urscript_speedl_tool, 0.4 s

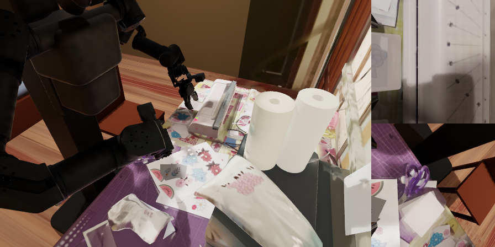R -125 605 561, -24 82 52, 91 0 42, 89. L 42 746 1043, 42 90 -15, -35 0 -94, 83. Camera 754, 0 65 76, 100 1 0

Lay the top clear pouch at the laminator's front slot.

speedl(in_tool([0.000, 0.000, 0.000, 0.00, 0.00, 0.00]), a=5) # right
rq_move(41) # right
speedl(in_tool([0.015, 0.000, -0.167, 0.00, 0.00, 0.00]), a=5) # left
rq_move(59) # left
